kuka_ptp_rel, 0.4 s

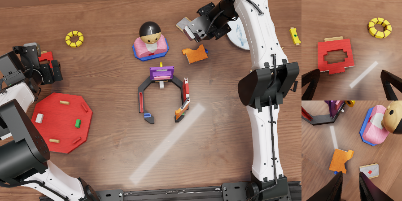R joints 8 148 157 -94 -24 -117, 488 -119 142, 6 38 -92, 81 52 27, 26. L joints 25 109 61 1 18 14, 447 406 65, 71 -2 -70, 5 -100 7, 92. Camera 30 52 850, 33 0 -94, -6 -100 -2

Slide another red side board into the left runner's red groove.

R: PTP_REL {A1 -2.93, A2 -2.71, A3 -14.09, A4 0.32, A5 -12.42, A6 -0.98}
R: GRIP(25.0)
L: PTP_REL {A1 -1.66, A2 3.21, A3 1.03, A4 4.75, A5 -7.97, A6 -4.87}
L: GRIP(93.2)
